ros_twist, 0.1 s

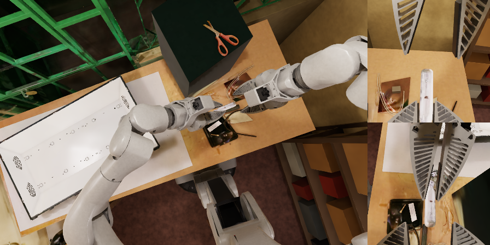R 453 -96 466, 4 32 -95, 99 12 8, 51. L 453 -33 412, -1 -73 -69, -99 -7 8, 16. Camera 381 120 1167, 8 -3 -100, -28 -96 0

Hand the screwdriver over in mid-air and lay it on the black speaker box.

right_twist: {linear: {x: 0.001, y: 0.039, z: -0.054}, angular: {x: 0.01, y: -0.03, z: 0.02}}
right_gripper: {position: 0.050}
left_twist: {linear: {x: 0.000, y: 0.000, z: 0.000}, angular: {x: 0.00, y: 0.00, z: 0.00}}
left_gripper: {position: 0.000}
